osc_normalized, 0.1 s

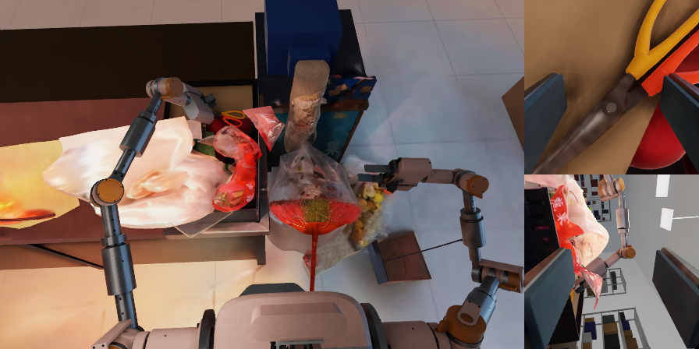R 437 -250 1032, 2 99 11, 5 -11 99, 47. L 766 215 907, 32 -48 -81, -88 -47 -7, 55. Camera 59 55 1853, 42 -1 -91, -3 -100 -1

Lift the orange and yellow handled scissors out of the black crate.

[0.000, 0.000, 0.000, 0.000, 0.000, 0.000, -0.15, 0.000, 0.002, -0.004, 0.000, 0.000, 0.000, -0.38]
